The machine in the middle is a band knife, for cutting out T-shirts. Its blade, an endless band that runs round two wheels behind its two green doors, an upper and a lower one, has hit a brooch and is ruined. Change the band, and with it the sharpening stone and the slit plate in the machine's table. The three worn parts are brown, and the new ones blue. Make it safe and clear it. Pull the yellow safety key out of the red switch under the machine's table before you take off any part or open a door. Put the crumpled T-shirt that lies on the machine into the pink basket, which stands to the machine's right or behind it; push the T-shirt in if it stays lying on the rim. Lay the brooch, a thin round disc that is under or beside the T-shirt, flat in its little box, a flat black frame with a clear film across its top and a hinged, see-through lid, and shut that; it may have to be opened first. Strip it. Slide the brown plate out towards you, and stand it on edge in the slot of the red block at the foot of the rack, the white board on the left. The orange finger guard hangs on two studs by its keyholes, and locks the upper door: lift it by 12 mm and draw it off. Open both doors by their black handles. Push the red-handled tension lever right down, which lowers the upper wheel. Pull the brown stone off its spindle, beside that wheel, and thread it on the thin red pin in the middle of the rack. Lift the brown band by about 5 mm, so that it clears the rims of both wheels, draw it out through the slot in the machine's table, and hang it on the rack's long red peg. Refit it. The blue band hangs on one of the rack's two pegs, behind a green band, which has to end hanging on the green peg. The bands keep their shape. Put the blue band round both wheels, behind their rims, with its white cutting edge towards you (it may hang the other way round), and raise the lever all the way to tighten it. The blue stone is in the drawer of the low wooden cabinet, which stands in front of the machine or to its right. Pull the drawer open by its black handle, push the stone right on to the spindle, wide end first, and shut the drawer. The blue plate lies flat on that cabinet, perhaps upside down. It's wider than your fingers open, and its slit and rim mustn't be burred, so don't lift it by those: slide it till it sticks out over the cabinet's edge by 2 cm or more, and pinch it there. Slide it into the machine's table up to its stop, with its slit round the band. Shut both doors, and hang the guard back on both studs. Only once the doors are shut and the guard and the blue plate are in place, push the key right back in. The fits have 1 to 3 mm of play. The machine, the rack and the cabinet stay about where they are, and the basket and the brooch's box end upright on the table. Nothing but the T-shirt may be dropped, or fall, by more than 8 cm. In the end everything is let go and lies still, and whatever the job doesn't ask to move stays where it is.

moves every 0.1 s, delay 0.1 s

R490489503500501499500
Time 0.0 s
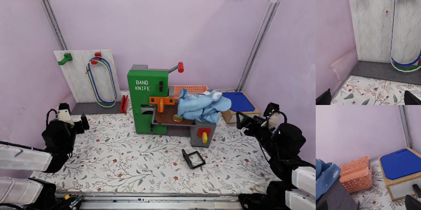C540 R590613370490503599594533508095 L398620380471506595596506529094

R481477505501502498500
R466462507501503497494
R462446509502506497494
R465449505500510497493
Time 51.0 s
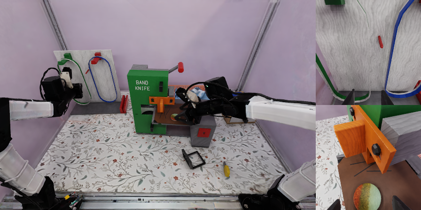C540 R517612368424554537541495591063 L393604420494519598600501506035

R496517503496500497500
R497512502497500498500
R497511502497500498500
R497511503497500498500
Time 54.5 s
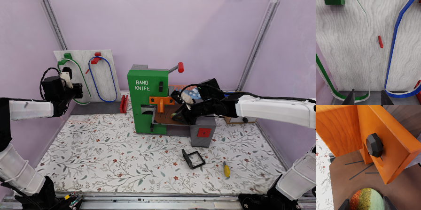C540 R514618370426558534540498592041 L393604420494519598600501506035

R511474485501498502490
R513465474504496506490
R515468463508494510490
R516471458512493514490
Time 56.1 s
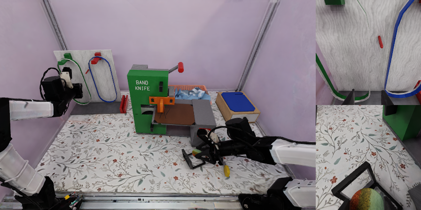C540 R536641337419555522530506595041 L393604420494519598600501506035

R505490510513499505490
R506493510512500503490
R507496508510500502490
R506496508509500502490
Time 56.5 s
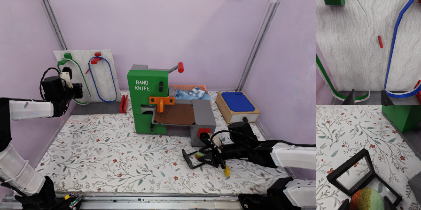C540 R540645336421556522530505595041 L393604420494519598600501506035

R505495509509500502490
R504495508508500502490
R502495508507499501490
R502495508507498500490
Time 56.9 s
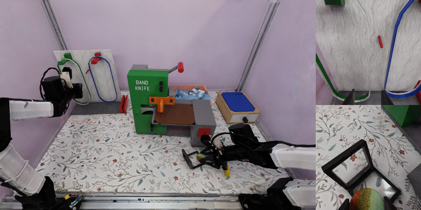C540 R542648336422558522531504595041 L393604420494519598600501506035

R502496509506498499504
R501495510506498499490
R499490513508499500493
R496484516509499502493
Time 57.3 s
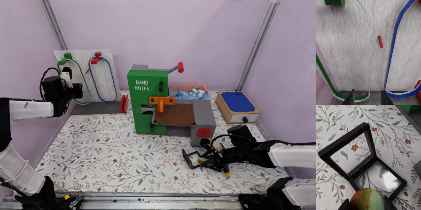C540 R544653334425564518529507596041 L393604420494519598600501506035

R495479519511500504493
R494478520512500505490
R495479519512501505490
R495479519511501505490
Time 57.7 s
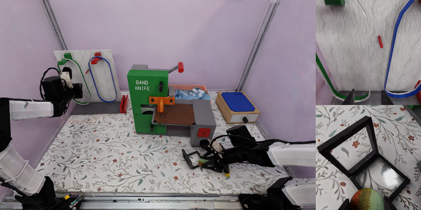C540 R544653333426565516528507596041 L393604420494519598600501506035

R494479518511501505490
R494480516510501505490
R495486511508500504490
R498493505504500502490
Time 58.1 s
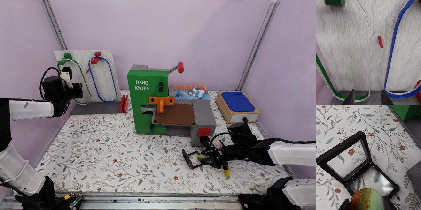C540 R543649337424561521528501596041 L393604420494519598600501506035

R500499502
hold
hold
R500502499
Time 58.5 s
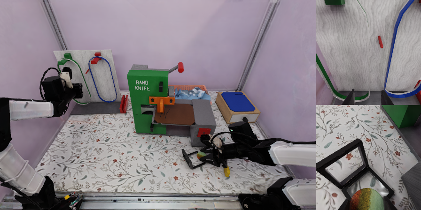C540 R542648338423559523528499596041 L393604420494519598600501506035

R500502499
R500502499
R500502499
R500502499
R500501499
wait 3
R501501498
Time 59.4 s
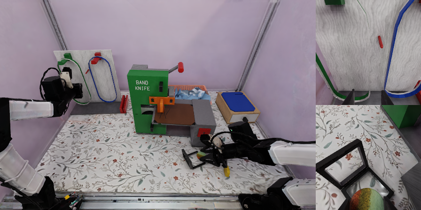C540 R542648338423559523528499596041 L393604420494519598600501506035

R501502498
R496506499 L513503499498505501523
R492511501 L526505498495510501523
R488515503 L529510494491516500530
R486516506 L532514491488522500516
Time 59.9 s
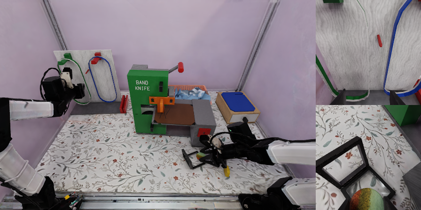C540 R542649338423560522528500596041 L393604420495519598600501505057

R488512507502502501490 L537515485489526499519
R490509507503503502490 L542516479491528498510
R494504506503503502490 L537511480494524498507
R496504503503503501504 L539510476496522498508
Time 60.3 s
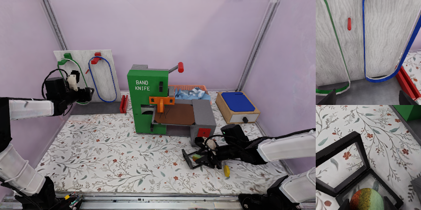C540 R539654339424561520527502596041 L403610418514530594599498486081

R499505501502503500500 L542514473496521498507
R500508499501502500490 L546519469496522498505
R502510497 L551519467496522499505
R503512496 L553517467497522499505
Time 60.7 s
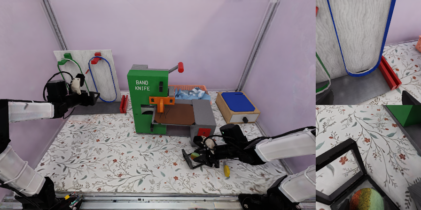C540 R537654341423559523528499596041 L413614413533533589594494468089

R503511495 L552514467498520499500
R503509495 L540508473500516499500
R503508495 L538508473501515500500
R503507495 L538507472502515500500
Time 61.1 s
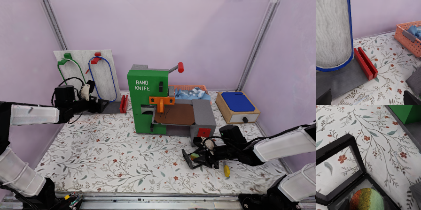C540 R537656341423559523528499596041 L426620406547537581588491453093

R503507495 L543509469502516500500
R504507494 L537506473502514500500
R504507494 L536505472502513500500
R503507495 L535505471502513500500
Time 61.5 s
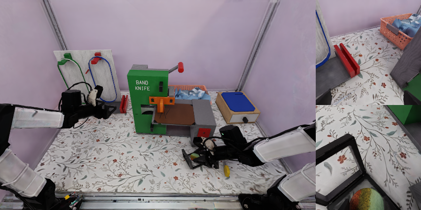C540 R537656341423559523528499596041 L436623400555537575583490445093

R501503498 L540508467501514500500
R501502499 L533507472501512500500
R501502499 L532507471502511500500
R501502499 L532507470502511500500
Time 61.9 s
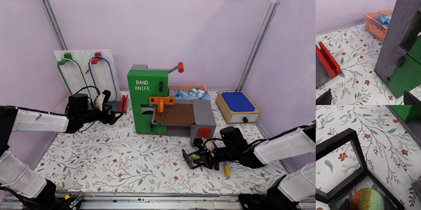C540 R537657340423559524529499596041 L447626392563538568576489436093

R501502499 L537510465502512500500
R501502499 L530507471502510500500
R501502499499500499514 L527507472502509501500
R501502499499500499512 L527508472502508501500
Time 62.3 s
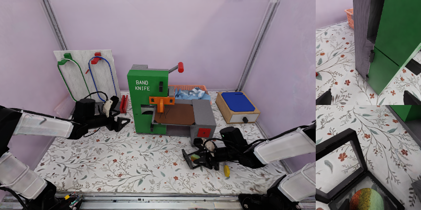C540 R537657341423559524529499596042 L457629384570538560568490427093

R501502499499500499510 L532511466501509501500
R501501498 L526510470501508501500
L524511471501507501500
L524511472501506501500
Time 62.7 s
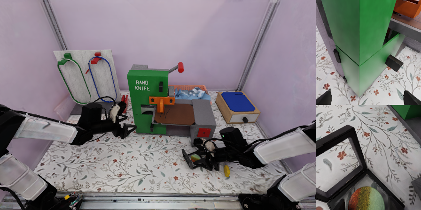C540 R538657340424560524530499595053 L466631376575538554561491422093

L529514466501507501500
L524514470500506501500
R500493499 L522516471500505502500
R501485500 L522517472499505502500
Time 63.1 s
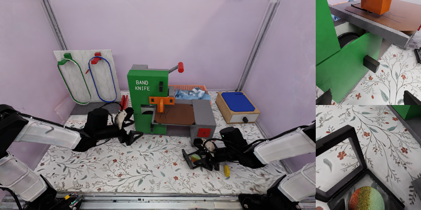C540 R538657340424560524530499595053 L475632368579537549555494416093

R502479500 L528518466500506502500
R501478502 L522517471499505502500
R503473502503498502488 L521516472500504501500
R508471498503496503488 L522514473501503501500
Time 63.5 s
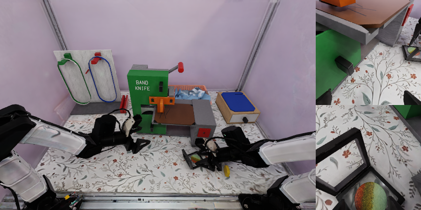C540 R539655338425562523530501595051 L484635359582538543548496412093

R513467495503494503491 L528515468501504501500
R510469496503494504500 L522514471500504501500
R500476488502489504471 L523511475501502500500
R493485479501485505472 L525507478502501498500
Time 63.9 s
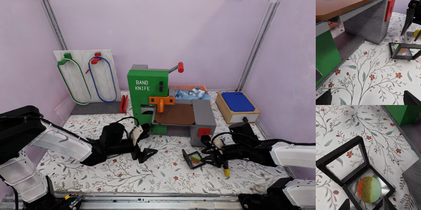C540 R543648337424560523528499596036 L493638350584538538542497409093

R489488473500483507481 L532507475503502498500
R489486480502486507500 L529504479502502497500
R488473488504485506487 L532499485503500495500
R489464495504485503487 L535496488504499494500
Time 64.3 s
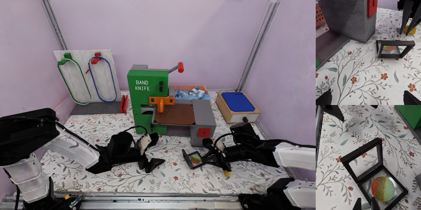C540 R543647332420559514519502598013 L500642342585539535538499408093

R489452502505484502495 L541498484504499494500
R490454505506487503500 L533499486503499495500
R492459509504489501500 L529499490502498494500
R495466512501491499500 L527499495502497494500
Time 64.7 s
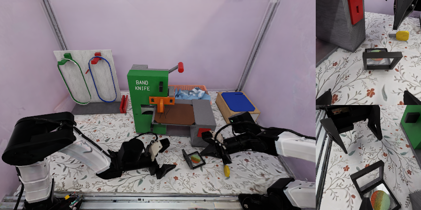C540 R540635332418557507506497600000 L512643336587534535537501407093

R494461520501492498500 L531500495502497494500
R495465519502493500500 L525500493501498495500
R495467520502494500500 L514499495501499496500
R496471522500495500500 L505498498500498497500
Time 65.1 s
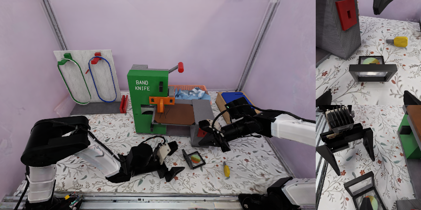C540 R538626338420560503500496600000 L520644335588531537538502408093

R494467531501495499500 L502497500
R495470526502496501500
R495473527502497501500 L502500499
R495477529501497501500 L502500498
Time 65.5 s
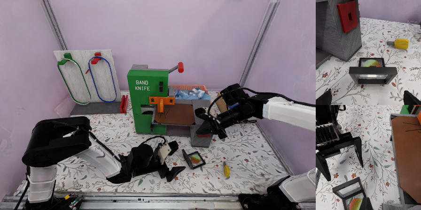C540 R536619347422563501498495600000 L520643335588529538540501408093

R493474538501498500500 L502500498
R494478533 L502500498
R495481532
R496484533501499501500
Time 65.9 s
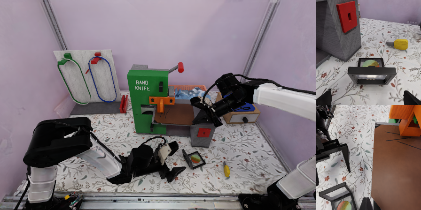C540 R534615356423564501497495600000 L521644335588529538540501408093

R494482543502500500500
R495485536
R495488535
R496490537503500500500
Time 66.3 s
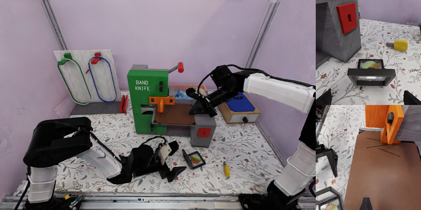C540 R531612367424565500497495600000 L521643335588528538540501408093

R494490547504501500500
R497492539504501500500
R498495537503502500500
R498496536503502500500
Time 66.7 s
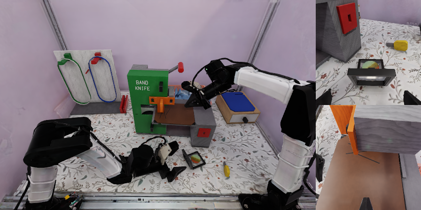C540 R528611378424565501497494600000 L521643335588528538540501408093

R496494541504503500500
R497497540504503500500
R501498527503503499500
R502497523503503500500
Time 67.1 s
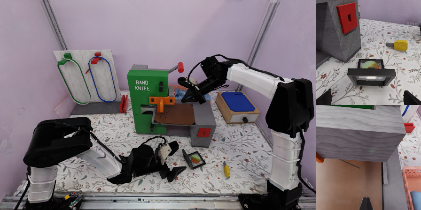C540 R525612388424565503498492600000 L521643335588528538540501408093

R502495521503503500500
R501494523503503501500
R501496522503503501500
R502497519502503500500
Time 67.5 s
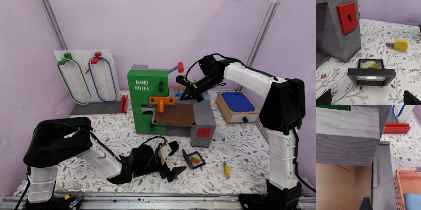C540 R524612392424565505498490600000 L521643335588528538540501408093

R503496518501503500500
R502494519502503501500
R502495518502503501500
R503497515501503501500
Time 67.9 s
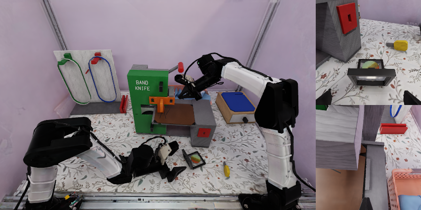C540 R523612396425565506499489599000 L521643335588528538540501408093

R504496513501503501500
R505495511501503501500
R505494509
R505494509
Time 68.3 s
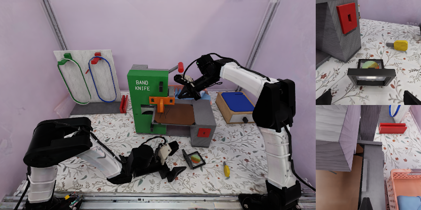C540 R522613397425565506499490599000 L521643335588528538540501408093

R505494509
R505494508
R503497506
R501499503
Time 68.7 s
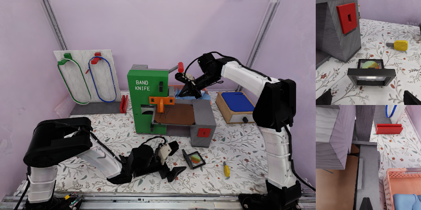C540 R523612399424565508501489599000 L521643335588528538540501408093

hold
R499501499
hold
hold
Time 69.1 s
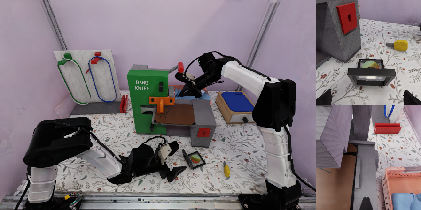C540 R524612400424565509502489599000 L521643335588528538540501408093

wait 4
L506503501501501498500
L512505502502501496500
L517505503503501494500
L519499504503501493500
L518491505504501492500
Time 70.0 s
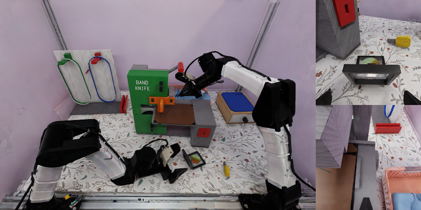C540 R524612400424565509502489599000 L523648335588529538540501408093

L518486506504500492500
L517487506503500494500
L515491506503500496500
L510492505502501497500
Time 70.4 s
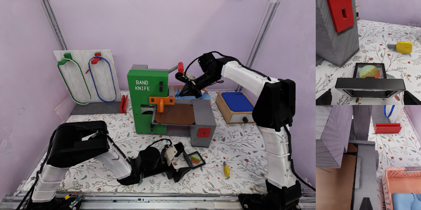C540 R524612400424565509502489599000 L528648337589524539540500408093

L505495503
L502497502
L501497502
L501497502501500499470
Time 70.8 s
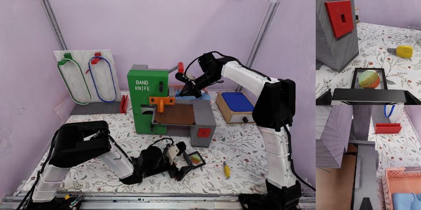C540 R524612400424565509502489599000 L530647338589523539540500408093

L501497502501500499470
L501497501501500499479
L501498501501500499494
L501498501501501499494
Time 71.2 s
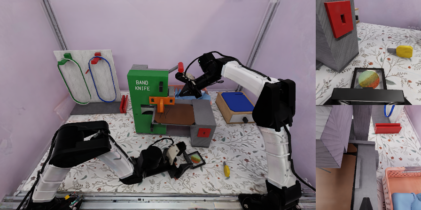C540 R524612400424565509502489599000 L530647338589523539540500408069

L501498501501500499494
L503497501499500504504
L505497502496500508500
L507497502494500514500
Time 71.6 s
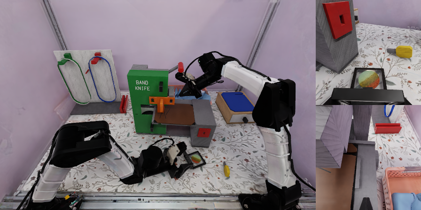C540 R524612400424565509502489599000 L531647338590523538539501408069

L506497502492500518500
L503498502491500522500
L501499502490499523500
L500499502490499523500
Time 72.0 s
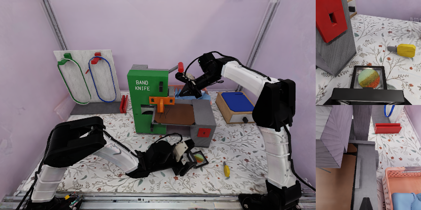C540 R524612400424565509502489599000 L535646339586537536538502408069

L498500503489499523500
L496500502489498523500
L494501502489498523500
L493503503488497524500
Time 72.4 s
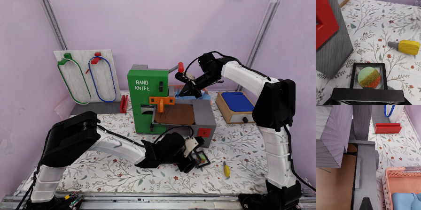C540 R524612400424565509502489599000 L539646339577554533537503407069

L492507503488497524500
L490515503488497526500
L487525502487497528500
L484531501487497530500
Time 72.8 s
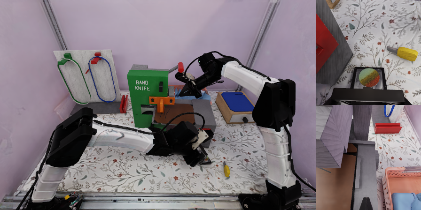C540 R524612400424565509502489599000 L544640341569566529536503407069

L482530501487496530500
L481526500487496528500
L479523499488496527500
L476520498490496522500
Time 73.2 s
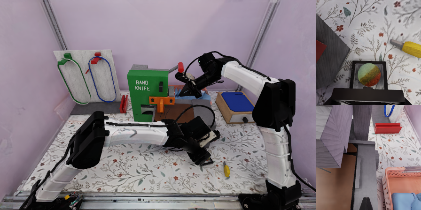C540 R524612400424565509502489599000 L546644342554581523535503407069

L474518497492496517500
L473516497494496514500
L479511499495496510500
L484507501496496507500
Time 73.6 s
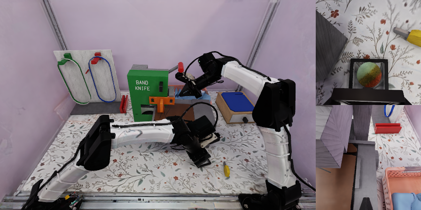C540 R524612400424565509502489599000 L544647341544587520535503406069

L487506502497496505500
L489505502497497504526
L492504501498498503526
L495502500499499502520
